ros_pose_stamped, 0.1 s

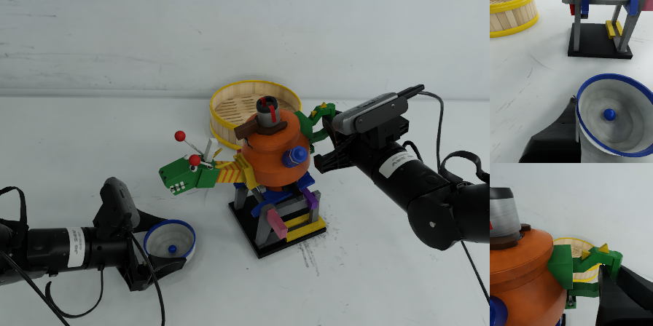R 461 -123 200, 92 39 -10, 40 -89 21, 14. L 343 136 42, 42 -75 -51, -87 -49 0, 81. Camera 14 19 515, 74 -1 -67, 0 -100 1
right_pose: {position: {x: 0.4612, y: -0.1228, z: 0.2002}, orientation: {x: -0.708, y: -0.224, z: -0.666, w: 0.061}}
right_gripper: {position: 0.0138}
left_pose: {position: {x: 0.3432, y: 0.1356, z: 0.0424}, orientation: {x: 0.749, y: -0.439, z: 0.429, w: 0.249}}
left_gripper: {position: 0.0811}

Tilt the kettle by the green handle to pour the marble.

right_pose: {position: {x: 0.4630, y: -0.1294, z: 0.1903}, orientation: {x: -0.712, y: -0.207, z: -0.664, w: 0.094}}
right_gripper: {position: 0.0069}
left_pose: {position: {x: 0.3431, y: 0.1358, z: 0.0425}, orientation: {x: 0.749, y: -0.440, z: 0.429, w: 0.248}}
left_gripper: {position: 0.0700}
